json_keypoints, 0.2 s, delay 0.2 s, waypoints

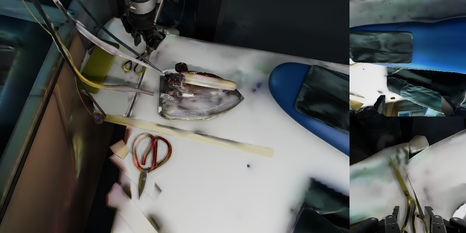R 451 -351 46, 0 0 -100, 15 99 0, 43. L 370 368 436, 48 0 -88, 0 100 0, 88. Camera 948 -15 862, -38 -17 -91, -47 88 3
{"right": {"points": [450.5, -350.8, 166.1, 446.0, -382.2, 46.2, 455.3, -320.1, 46.0]}, "left": {"points": [312.5, 367.5, 541.0, 369.6, 421.7, 435.7, 370.0, 314.2, 435.4]}}

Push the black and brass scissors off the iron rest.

{"right": {"points": [449.3, -351.1, 133.3, 445.0, -382.2, 13.4, 454.3, -320.8, 13.2]}}
